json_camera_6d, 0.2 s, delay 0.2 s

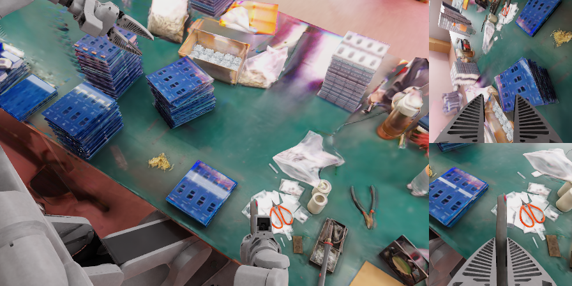R 119 279 1040, 1 5 100, 100 2 -2, 18. L -228 -317 1140, 74 37 56, -66 58 48, 58. Camera 1089, 0 -58 -81
{"right": {"position": [0.119, 0.279, 1.040], "rotation": [0.016, -0.999, 0.049, 1.000, 0.015, -0.015], "gripper": 0.018}, "left": {"position": [-0.228, -0.317, 1.140], "rotation": [0.142, 0.724, -0.674, -0.656, 0.579, 0.484], "gripper": 0.058}}

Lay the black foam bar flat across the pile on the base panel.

{"right": {"position": [0.117, 0.279, 1.039], "rotation": [0.016, -0.998, 0.055, 1.000, 0.015, -0.008], "gripper": 0.004}, "left": {"position": [-0.228, -0.317, 1.140], "rotation": [0.142, 0.725, -0.674, -0.658, 0.578, 0.483], "gripper": 0.060}}
